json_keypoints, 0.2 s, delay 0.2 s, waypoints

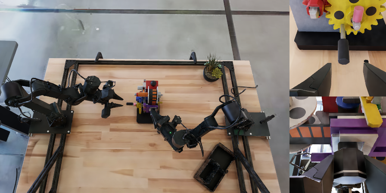R 15 -18 128, 80 60 0, 0 0 -100, 26. L 94 144 72, -1 -87 -50, -100 1 0, 29. Camera -300 14 1030, 41 1 -91, 1 -100 0
{"right": {"points": [-81.6, -90.0, 128.6, 14.6, -18.1, 151.4, 14.5, -18.1, 105.6]}, "left": {"points": [94.7, 247.6, 132.6, 69.3, 143.9, 72.6, 118.5, 143.6, 72.4]}}

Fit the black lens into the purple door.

{"right": {"points": [-81.3, -90.4, 124.7, 14.6, -18.1, 134.5, 14.5, -18.1, 114.5]}, "left": {"points": [95.5, 247.4, 132.6, 69.4, 143.6, 72.9, 119.2, 143.2, 72.6]}}
